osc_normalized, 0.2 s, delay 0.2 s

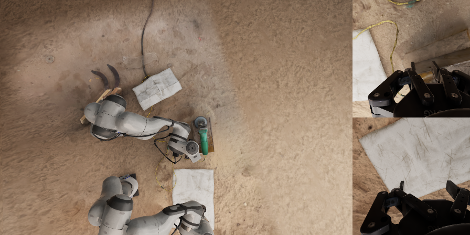R 479 -505 183, -1 0 -100, 61 79 -1, 87. L 516 -68 174, 0 -1 -100, 43 90 -1, 39. Camera 431 -49 1406, 4 18 -98, 98 -22 0

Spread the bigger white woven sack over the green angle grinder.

[-0.047, -0.143, -0.042, 0.000, -0.001, 0.089, -1.00, 0.024, -0.149, -0.021, -0.007, -0.006, 0.062, 0.14]
